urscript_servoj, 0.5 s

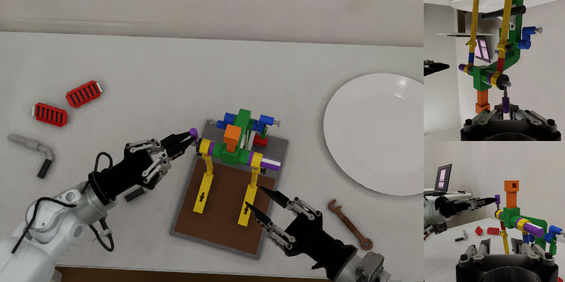R joints -20 16 -65 117 50 26 7, 406 -59 222, 61 78 -17, 79 -62 -1, 39. L joints 56 -50 -1 -89 134 24 -38, 495 69 270, 53 -82 21, 84 53 -5, 12. Camera 113 -1 1092, 42 3 -91, 8 -100 0
servoj([-0.3462, 0.2797, -1.1308, 2.0408, 0.8648, 0.4619, 0.1209]) # right
rq_move(143) # right
servoj([0.9710, -0.8791, -0.0194, -1.5544, 2.3383, 0.4244, -0.6703]) # left
rq_move(221) # left

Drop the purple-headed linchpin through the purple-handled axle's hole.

rq_move(140) # right
servoj([0.9897, -0.9108, -0.0489, -1.5505, 2.3855, 0.4115, -0.6768]) # left
rq_move(255) # left
